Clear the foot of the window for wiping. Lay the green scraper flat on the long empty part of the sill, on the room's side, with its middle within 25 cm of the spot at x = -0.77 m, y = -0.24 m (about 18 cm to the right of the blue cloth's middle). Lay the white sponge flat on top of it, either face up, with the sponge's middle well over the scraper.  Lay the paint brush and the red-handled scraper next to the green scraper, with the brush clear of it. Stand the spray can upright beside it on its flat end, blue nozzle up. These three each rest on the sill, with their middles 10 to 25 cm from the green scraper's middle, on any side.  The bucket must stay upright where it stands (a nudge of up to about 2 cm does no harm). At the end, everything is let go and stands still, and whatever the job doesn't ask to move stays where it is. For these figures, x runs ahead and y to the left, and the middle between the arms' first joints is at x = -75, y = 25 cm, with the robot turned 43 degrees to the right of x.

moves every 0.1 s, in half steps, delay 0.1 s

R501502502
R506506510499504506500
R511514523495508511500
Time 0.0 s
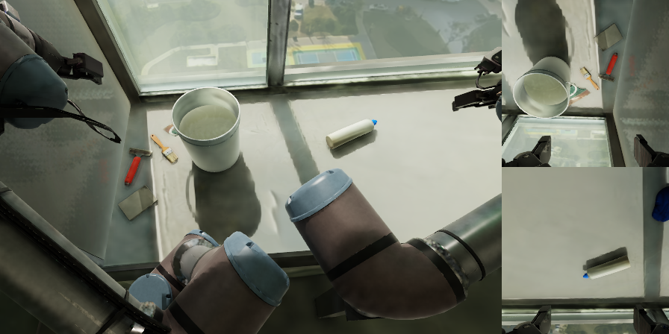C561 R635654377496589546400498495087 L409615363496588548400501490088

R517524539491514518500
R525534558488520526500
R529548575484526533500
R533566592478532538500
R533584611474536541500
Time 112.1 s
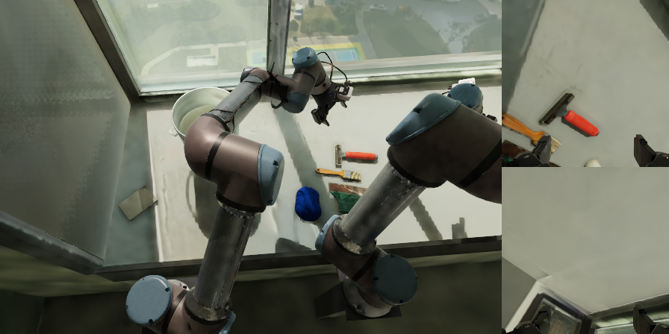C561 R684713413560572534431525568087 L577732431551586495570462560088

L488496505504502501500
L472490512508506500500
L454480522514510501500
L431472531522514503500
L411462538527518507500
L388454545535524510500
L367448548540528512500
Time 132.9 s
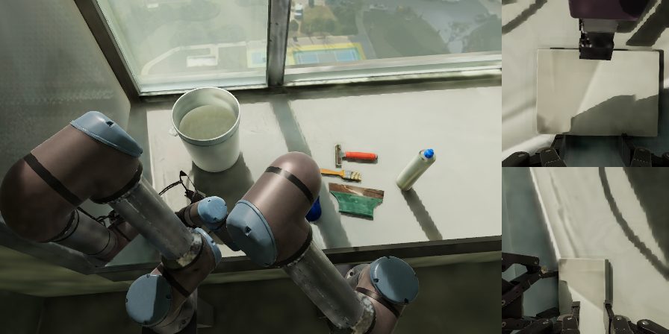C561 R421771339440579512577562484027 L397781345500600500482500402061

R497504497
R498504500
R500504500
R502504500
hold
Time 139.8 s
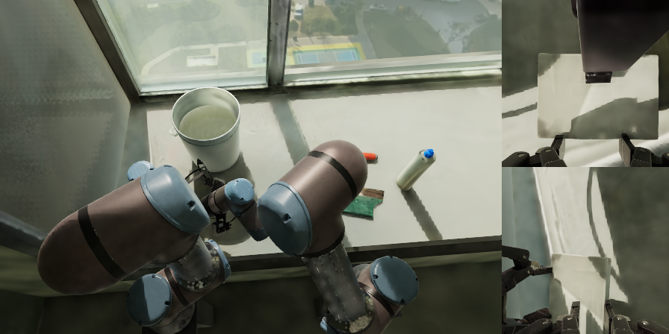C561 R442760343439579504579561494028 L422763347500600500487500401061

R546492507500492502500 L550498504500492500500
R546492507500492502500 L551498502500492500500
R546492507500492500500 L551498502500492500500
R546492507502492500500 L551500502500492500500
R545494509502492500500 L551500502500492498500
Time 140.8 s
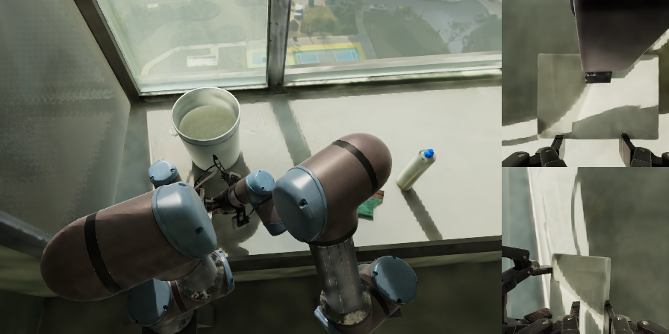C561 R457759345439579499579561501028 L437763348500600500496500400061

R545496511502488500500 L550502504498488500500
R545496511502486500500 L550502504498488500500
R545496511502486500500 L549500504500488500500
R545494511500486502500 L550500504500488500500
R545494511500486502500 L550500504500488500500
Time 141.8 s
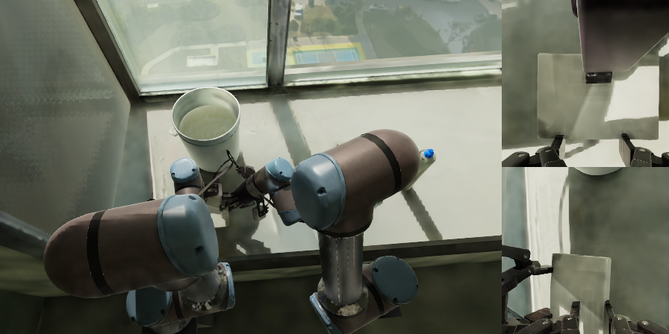C561 R472759349439579490578561512028 L451763349499600500510500401061

R546496513500484500500 L550500504500484498500
R546496513500484500500 L550500504500484500500
R546496513500482500500 L550500504500484500500
R546496513500482502500 L550500504500484500500
R544496515501482502500 L550500504500482500500
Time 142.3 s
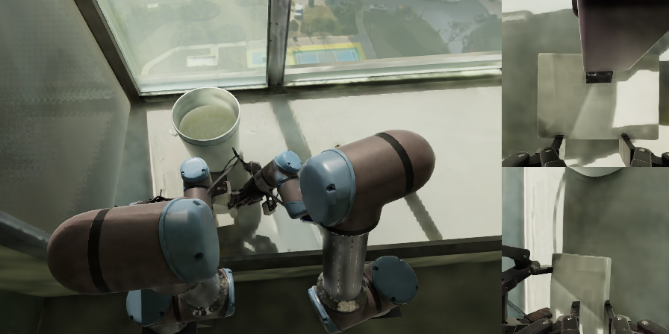C561 R479759351441579485577561518028 L459763349500600500519500402061

R543494517501480502500 L550500504500482500500
R543494517501480502500 L550500504500480500500
R532494514502484500500 L538500503500486500500
R532496514500484500500 L540500504500484500500
R534496514500484500500 L540500504500484500500
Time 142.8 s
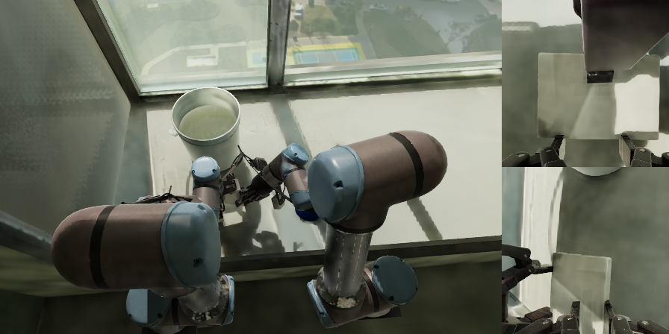C561 R485759353442579480575561525028 L465763349500600500527500404061

R537496515500482500500 L544500505500482500500
R541496516500480500500 L548500505500480498500
R543496517501478502500 L550500506500480498500
R543496517501478502500 L550500506500480498500
R543496519501478502500 L552500506500478500500
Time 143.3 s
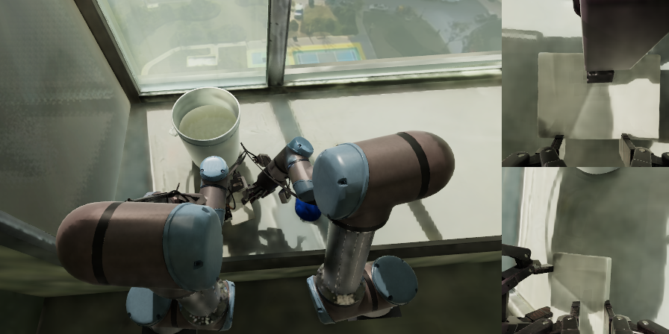C561 R492759356444579474572561532028 L472763350500600500537500407061

R543496519500478500500 L552500504500478500500
R543496519500478500500 L552500504500478500500
R541496518500478500500 L552500504500478500500
R532496514500482500500 L540500506500482500500
R532498514502482500500 L540500506502482500500
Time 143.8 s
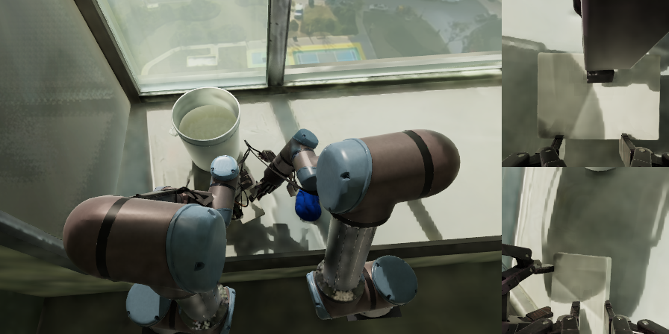C561 R498759358447579468568562540028 L479763350500600499547500412061

R532498514502482500500 L540500506502482500500
R536498515500480500500 L544500505502480500500
R537498515500478500500 L546500505500480500500
R539500516500478500500 L550500506500478500500
R539500516500476500500 L550500506500478500500
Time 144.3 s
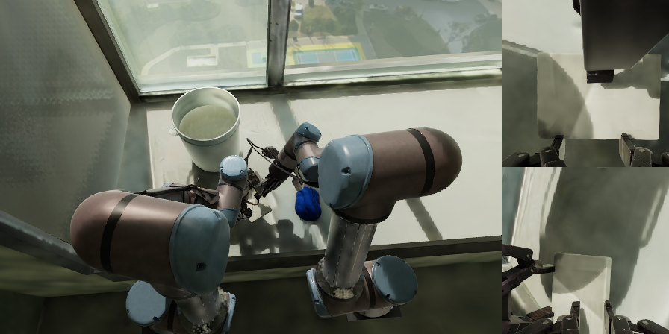C561 R503759361451579463563561547028 L485763350500600500555500417061

R539500516500476500500 L550500506500476500500
R539500516500476500500 L550500506500476498500
R539498516500476500500 L550500506500476498500
R539498516500476500500 L552500506500478498500
R539498516500476500500 L552500506500478500500
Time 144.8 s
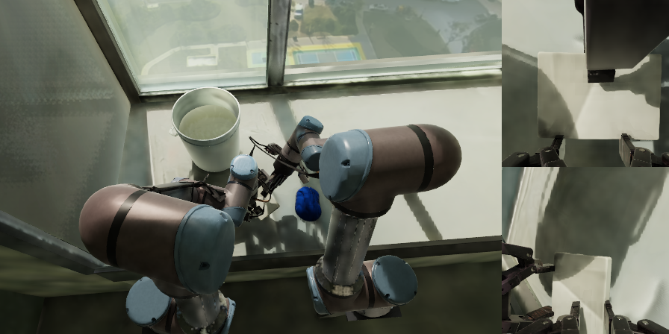C561 R509759363456579458557561554028 L493763351500600500565500424061

R539500516500476500500 L552500506500478500500
R539500516500478500500 L552500506500478500500
R540500514500478500500 L552500506502478500500
R540500514500478500500 L552498506502478500500
R538500513500478500500 L552498506502478500500
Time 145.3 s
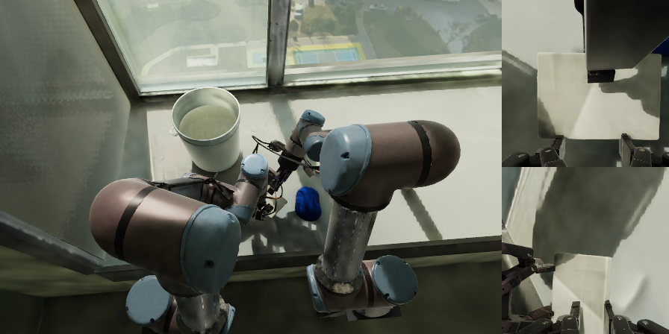C561 R515759365460579453551561560028 L500763351500600500573500431061

R538500513500478500500 L550498506500478500500
R538500513500478500500 L550500506500478500500
R529500509498484500500 L538500505500484500500
R529500509498484500500 L540500506500484500500
R531500509498484500500 L540500506500484500500
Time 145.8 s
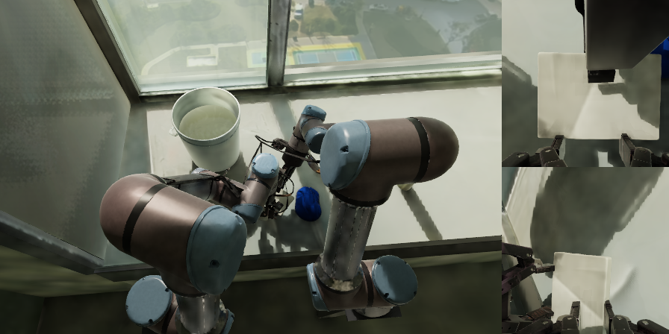C561 R520759367466579449544561565028 L507763352500600500580500440061

R533500510500482500500 L544500506500482500500
R536498511500480500500 L548500505500482500500
R529498509500484500500 L538500505500486500500
R529498509500484500500 L538500505500486500500
R529500507500486500500 L540500506500486500500
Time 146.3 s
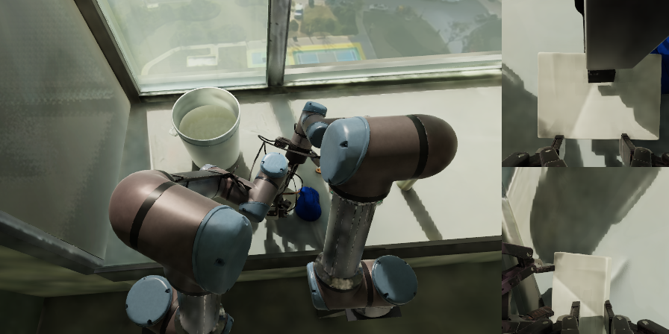C561 R525759369471579446538561569028 L513763353500600500585500447061

R533500508500484500500 L544500506500484500500
R535500508500484500500 L546500507502482500500
R527500507500486500500 L538500505502486500500
R529500507500486500500 L538500505502486500500
R531500508498486500500 L540500506500486500500
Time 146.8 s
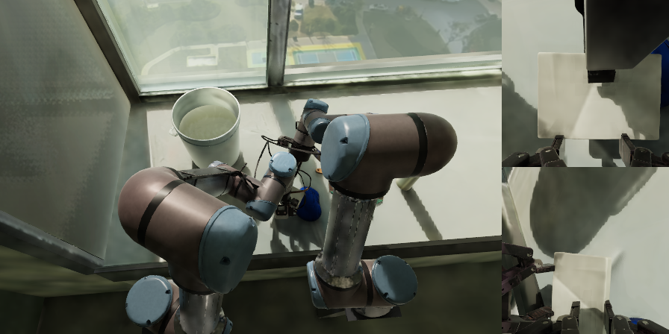C561 R530759370475579444533561572028 L519763353500600500589500454061

R533500508498486500500 L542500506500486500500
R537500509498484500500 L546500507500486500500
R539500507500484500500 L548500505500484500500
R539500507500484500500 L550500506500484500500
R539500507500484500500 L550500506500486500500
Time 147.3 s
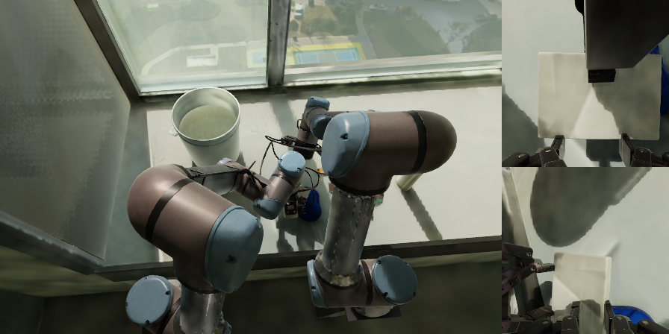C561 R534759372479579442528561574028 L525763354500600500592500460061

R541500508500486500500 L550500506500486500500
R542498506500486500500 L550500506500486500500
R542498506500486500500 L550500506500488500500
R542498506500488500500 L552500506500488500500
R542500506500488500500 L552500506500488500500
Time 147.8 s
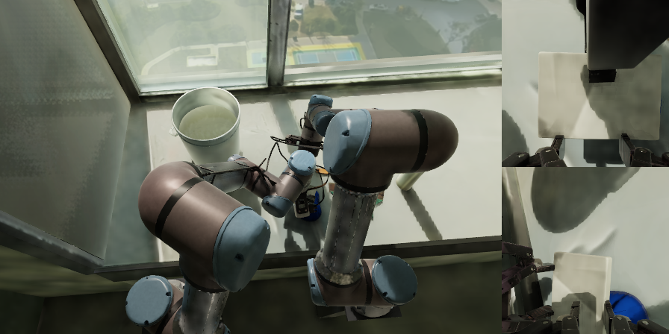C561 R541759373483579441522561576028 L533763354500600499595500467061

R542500506498488500500 L552500506500488500500
R542500506498488500500 L550502506502488500500
R542500504498488500500 L550500506502488500500
R544500505500488500500 L550500504502490500500
R545498503500490500500 L550500504500490500500
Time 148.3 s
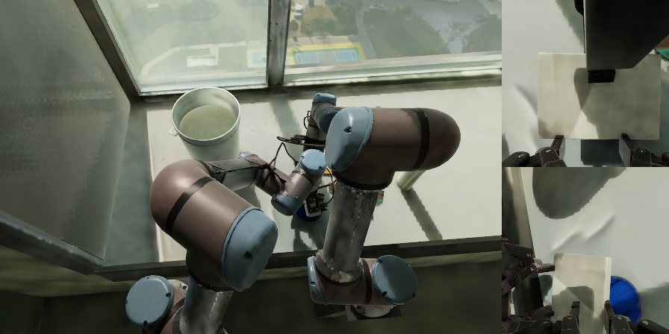C561 R547759374487579440517561577028 L541763355500600500596500473061

R545498503500490500500 L550500504500490500500
R545498503500492500500 L550500504500492500500
R545498503500492500500 L550500504500492500500
R545498503500492500500 L550500504500492500500
R545498503500492500500 L550500506500492500500
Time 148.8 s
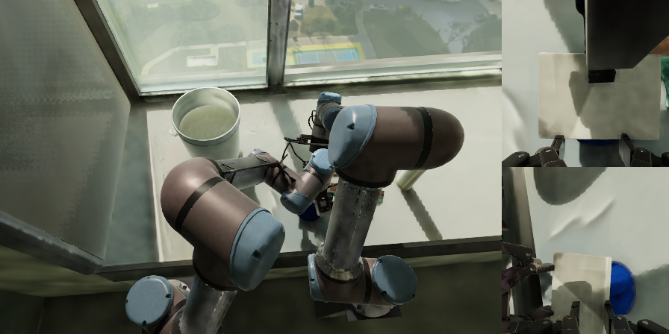C561 R554759374489579439514561578028 L548762355500600500597500477061

R547498503500492500500 L550502504500492500500
R547498503500494500500 L550502504500494500500
R547496501 L550502504
R547496501500494500500 L550500504500496500500
R547496501 L550500504
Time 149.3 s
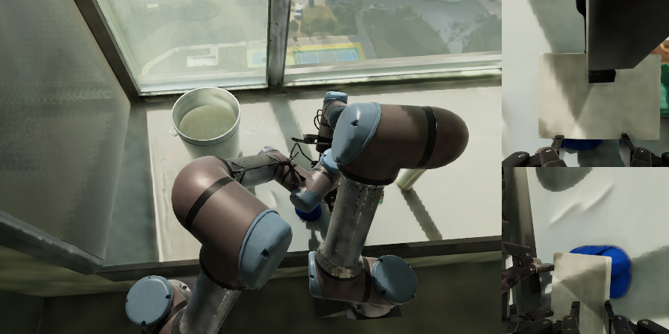C561 R561759375491579439511561578028 L556762355500600500598500481061

R548496499 L551500502500496500500
R537496499 L538500503
R537498499 L539502501
R537498499 L539502501
R542498498 L543502502
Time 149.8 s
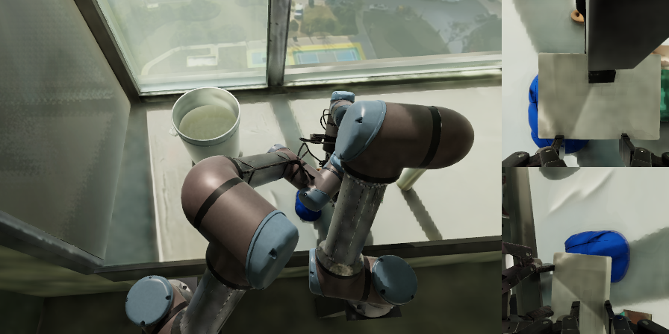C561 R567759375492579439510561578028 L562762355500600499598500482061

R546498499 L547502503
R548500499 L549502502
R550500498 L549504502
R550502498 L549506502
R550504498 L549506502
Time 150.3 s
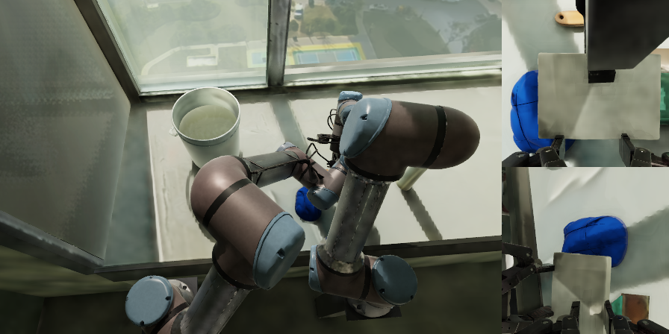C561 R574759375492579439510561578028 L569762355500600499598500482061

R548506497 L549510502
R548510497 L547514501
R548512497 L548516499
R548516495 L548518499
R547518495 L548520499
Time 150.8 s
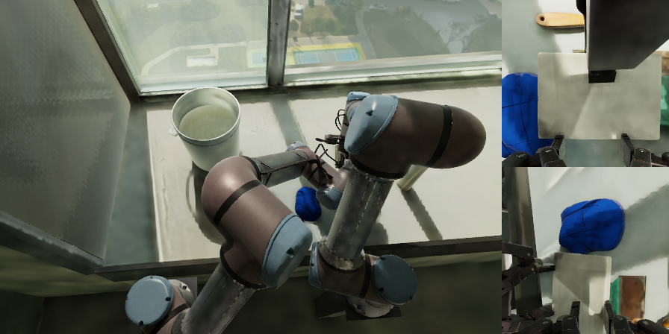C561 R581760375492579439510561578028 L576764355500600499598500482061

R547520495 L546522499
R544522496 L546522499
R544522496 L543524500
R544524496 L543526500
R542526496 L543526500
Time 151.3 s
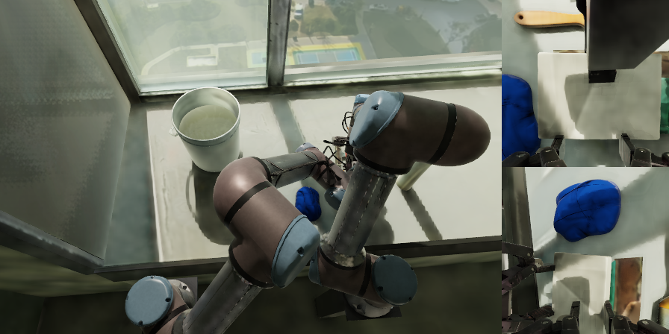C561 R588763375492579439510561578028 L583767355500600499598500482061

R543526494 L542528498
R543528494 L542528498
R543528494 L542530498
R543528494 L542530498
R540528495 L541530500
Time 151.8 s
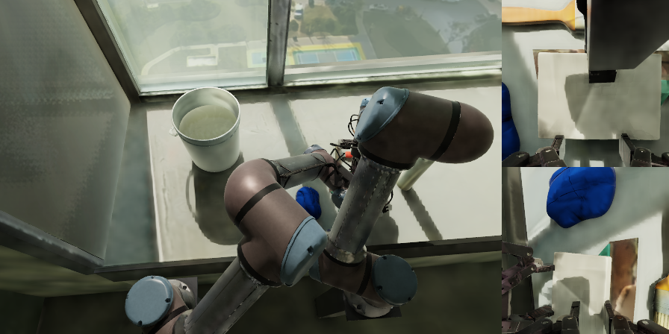C561 R594767374492579439510561579028 L590771354500600499598500482061

R538528495 L539530499
R530530497 L529532499
R519530496 L518532500
R511530497 L510532500
R505526497 L506528501
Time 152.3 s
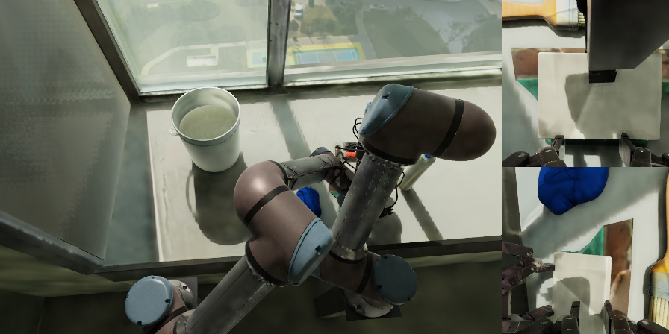C561 R599772374492579439510561578028 L594775354500600499598500482061

R502520499 L503522503
R500512498 L501514502
R501508502 L502510500
R502504507 L500506498
R503502513 L500504498
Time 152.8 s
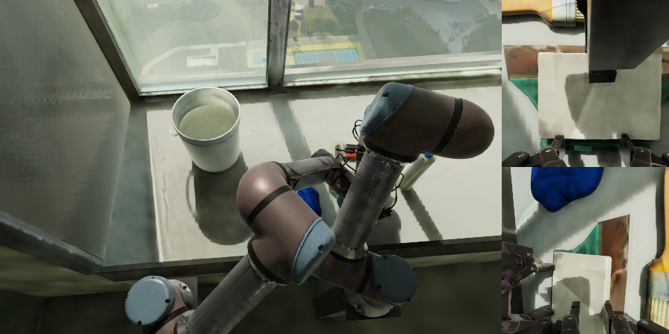C561 R599774374492579439510561578028 L594778354500600499598500482061

R505500520 L499504496
R505498520 L498502493
R504496519 L498500491
R502486517 L498488493
R501476515 L499476494
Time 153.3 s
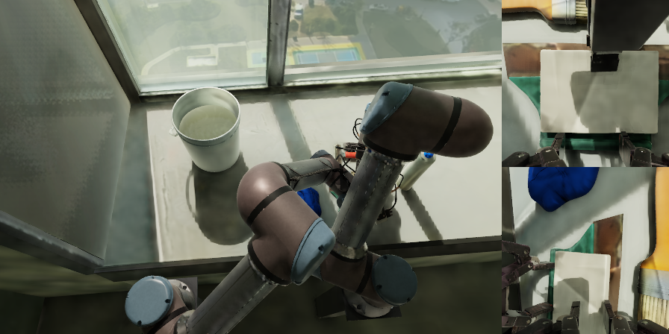C561 R600774376492579439510562578028 L594778353500600499598500482061

R501468513500498500540 L499466494502498500527
R502462511500498500540 L499462494502498500527
R502456511500498500540 L499458494502498500527
R502454511500498500540 L498456493500500500527
R502462509500498500540 L499466494500500500516
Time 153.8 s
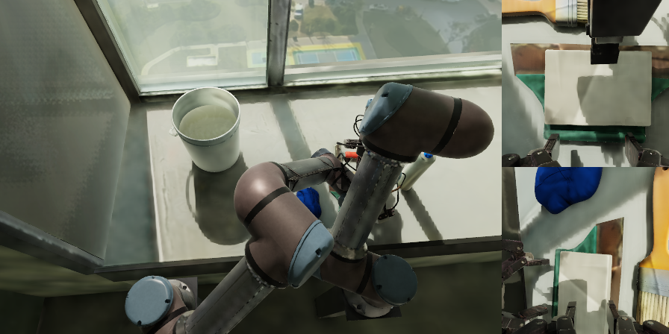C561 R600769377492578438509562578050 L594773352500600500599500483086

R502472507500498498537 L499476496
R501482506502500499523 L499486496
R501490504502500499519 L500492498
R501494504502500499515 L500494498
R501496504502500500506
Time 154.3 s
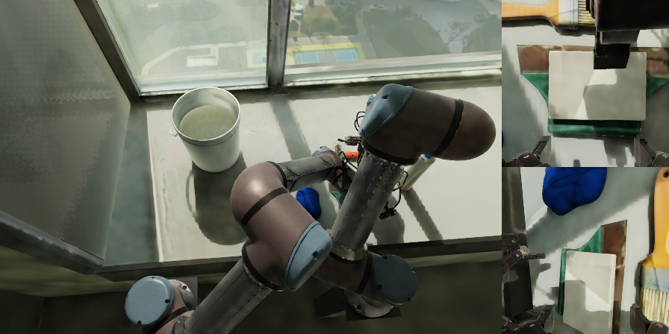C561 R600766378493578438509562578084 L594770352500600500599500483088

hold
hold
hold
hold
hold
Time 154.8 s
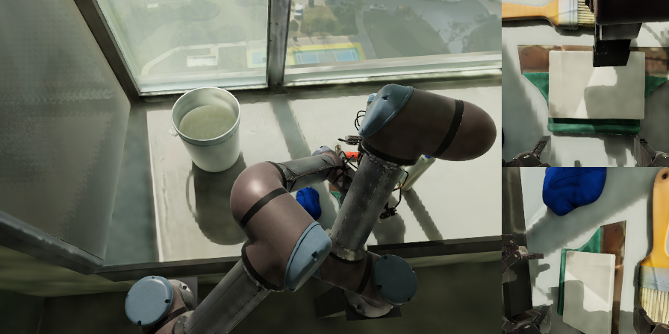C561 R600766378493579439509561578087 L594770352500600500599500483088

hold
hold
hold
hold
hold
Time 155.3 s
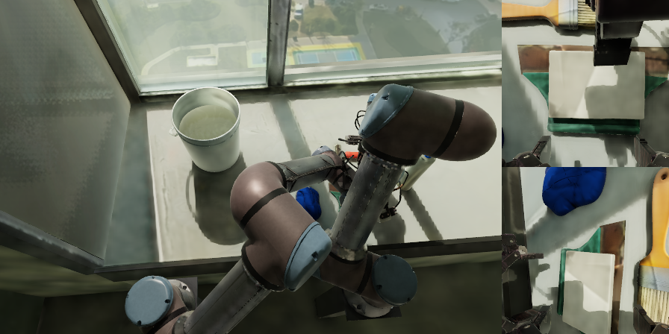C561 R600766378492579439509561578087 L594770352500600500599500483088

hold
hold
hold
hold
hold
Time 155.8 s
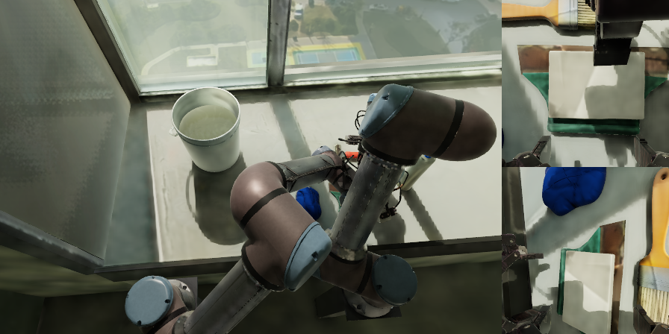C561 R600766378492579439509561578087 L594769352500600500599500483088

done
